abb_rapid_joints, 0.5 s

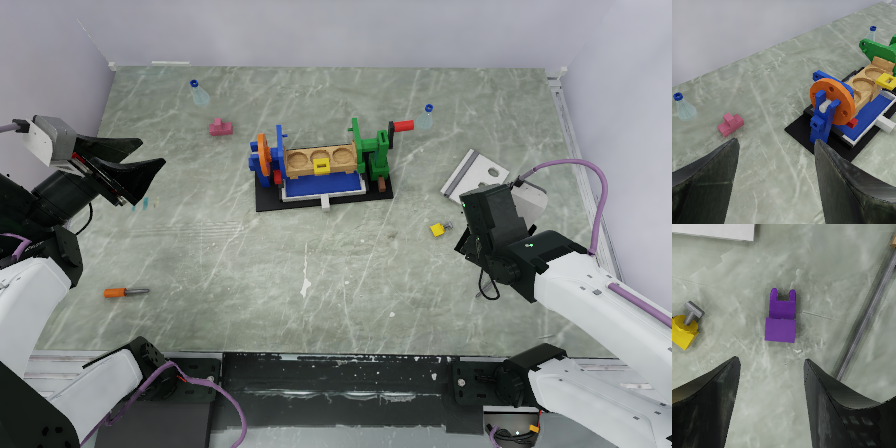R joints 23 69 32 -27 29 45, 240 -272 57, 54 -31 -79, -50 -86 -1, 46. L joints 28 67 29 37 65 1, 330 306 231, 80 -60 -1, -60 -80 0, 55. Camera 1 -1 720, 39 1 -92, 1 -100 0
T_ROB_R: MoveAbsJ [22.7,69.3,31.8,-27.3,29.2,45.5], vmax, fine, tool0;
T_ROB_R: g_MoveTo 46.4;
T_ROB_L: MoveAbsJ [28.0,67.3,28.6,37.4,65.3,1.1], vmax, fine, tool0;
T_ROB_L: g_MoveTo 55.1;

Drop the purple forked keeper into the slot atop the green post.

T_ROB_R: MoveAbsJ [20.6,74.6,30.7,-22.5,29.9,46.3], vmax, fine, tool0;
T_ROB_R: g_MoveTo 45.9;
